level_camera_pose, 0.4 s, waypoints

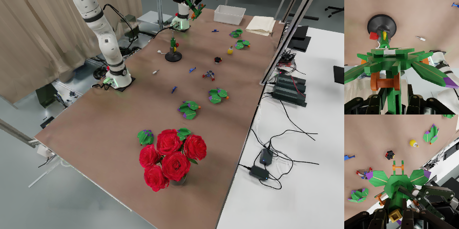R 98 416 1291, 71 66 -25, 67 -52 53, 23. L 132 441 1277, -68 73 -4, -17 -21 -96, 36. Camera 866, -2 80 60, 100 3 0
R525604573571566475567448553023 L533610569432573496483479404036

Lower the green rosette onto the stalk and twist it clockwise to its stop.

R524603572571565474567447552000 L533610569432573497482479404036
